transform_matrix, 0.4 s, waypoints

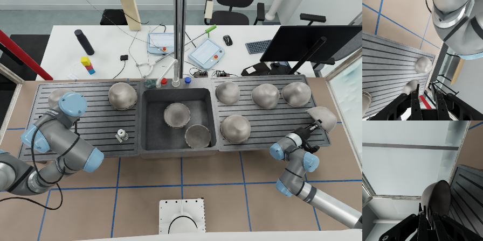R 489 -736 309, 51 -86 -3, -2 2 -100, 12. L 462 542 454, 11 65 -76, -29 75 60, 35. Camera 164 29 1186, 37 -3 -93, -3 -100 2
right matrix: -0.863 -0.018 0.506 0.489 -0.506 0.020 -0.862 -0.736 0.005 -1.000 -0.026 0.309; gripper: 0.012
left matrix: -0.951 -0.289 0.107 0.462 -0.155 0.747 0.647 0.542 -0.267 0.599 -0.755 0.454; gripper: 0.035

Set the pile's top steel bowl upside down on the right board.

right matrix: -0.862 -0.178 0.474 0.485 -0.507 0.290 -0.812 -0.728 0.007 -0.940 -0.340 0.299; gripper: 0.066
left gripper: 0.036
